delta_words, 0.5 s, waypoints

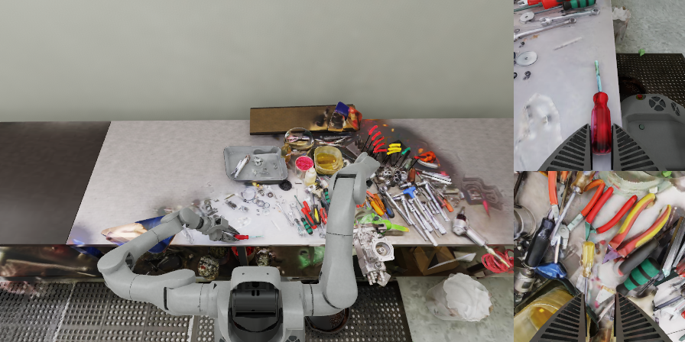R 418 1293 747, -5 95 31, -63 20 -75, 36. L -126 1405 492, 64 77 0, 0 0 -100, 25. Camera 1429, -1 84 53, 100 2 0

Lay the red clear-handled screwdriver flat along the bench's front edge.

R right 32 down 35 away 2 tipnear 1 cw 4 tipright 1 open 2 L right 1 down 2 near 1 tipaway 0 open 15
